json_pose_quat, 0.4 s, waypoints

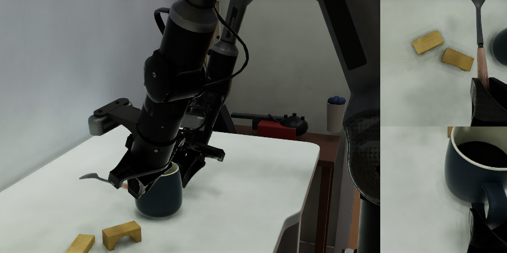R 367 -121 36, 12 71 -70, 98 -18 -1, 15. L 353 89 115, 39 -29 -87, -32 -93 16, 11. Camera 45 715 439, 32 -90 -31, -94 -33 0
{"right": {"position": [0.367, -0.121, 0.036], "rotation": [0.251, -0.708, -0.590, -0.297], "gripper": 0.015}, "left": {"position": [0.353, 0.089, 0.115], "rotation": [0.117, 0.958, -0.138, 0.223], "gripper": 0.011}}

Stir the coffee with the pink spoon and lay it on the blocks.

{"right": {"position": [0.367, -0.122, 0.036], "gripper": 0.000}, "left": {"position": [0.360, 0.064, 0.160], "rotation": [0.173, 0.963, 0.141, 0.148], "gripper": 0.000}}
